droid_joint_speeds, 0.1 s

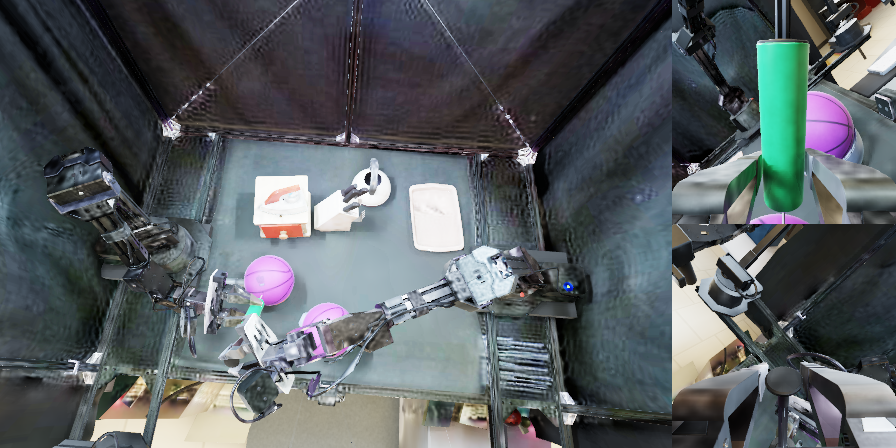R joints 26 37 -49 -16 38 -23, -282 183 318, -24 86 -44, 66 48 58, 25. L joints -63 -6 70 119 71 -117, -163 180 177, -12 -99 -8, -76 14 -64, 24. Camera -296 0 1042, 39 1 -92, 8 -100 2

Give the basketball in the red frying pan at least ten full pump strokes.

[-0.02, -0.05, 0.13, -0.01, -0.07, 0.02, 1.00, -0.02, 0.00, -0.02, -0.03, 0.00, 0.02, 1.00]
